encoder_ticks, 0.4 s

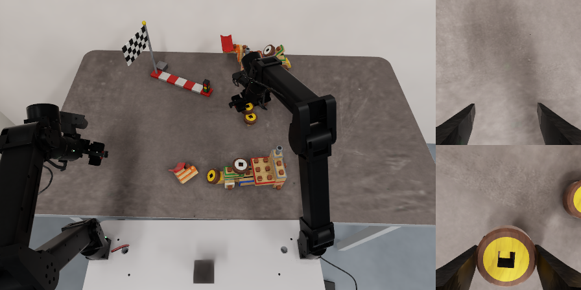R joints 18 128 111 -57 -2 -7, 477 -148 82, 24 11 -96, 42 -91 0, 52. L joints 13 59 55 -61 11 22, 231 322 173, 41 -9 -91, -20 -98 1, 56. Camera -142 -32 836, 52 -1 -86, 0 -100 1
2255,3500,3308,1402,2031,1973,52,2192,2720,2668,1356,2176,2303,56

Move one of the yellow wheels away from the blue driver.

2344,3525,3333,1396,2049,2045,11,2192,2720,2668,1356,2176,2303,56
